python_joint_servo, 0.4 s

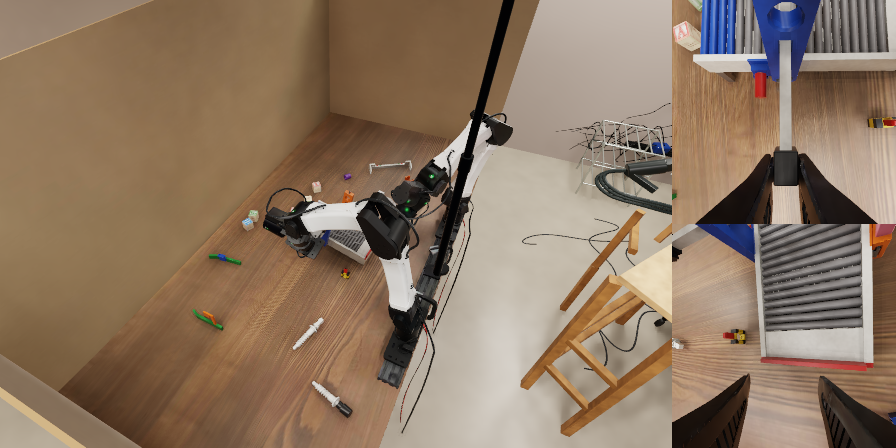R joints 60 70 36 -20 16 64, 192 -10 112, 52 35 -78, -4 -90 -43, 51. L joints -2 105 77 -54 29 92, 363 154 120, 12 -50 -86, -98 7 -18, 16. Camera -65 832 1046, 31 -62 -72, -90 -44 0
right.servo_j([1.049, 1.214, 0.623, -0.354, 0.281, 1.119])
right.gripper.move(0.051)
left.servo_j([-0.040, 1.826, 1.351, -0.944, 0.503, 1.610])
left.gripper.move(0.016)

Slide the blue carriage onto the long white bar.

right.servo_j([1.096, 1.112, 0.708, -0.714, 0.231, 0.909])
left.servo_j([-0.040, 1.826, 1.352, -0.944, 0.502, 1.610])
left.gripper.move(0.000)
